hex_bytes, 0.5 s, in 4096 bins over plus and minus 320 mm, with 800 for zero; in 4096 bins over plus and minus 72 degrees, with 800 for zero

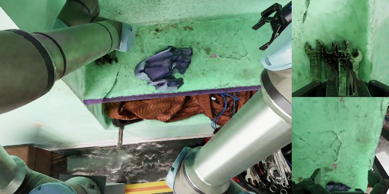R 396 618 477, -43 90 -3, 6 0 -100, 87. L -214 713 524, -11 99 8, -99 -10 -9, 27. Camera 759, -1 93 38, 100 1 0

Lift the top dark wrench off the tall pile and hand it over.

8008008008008008000078027FC82F800800800B19
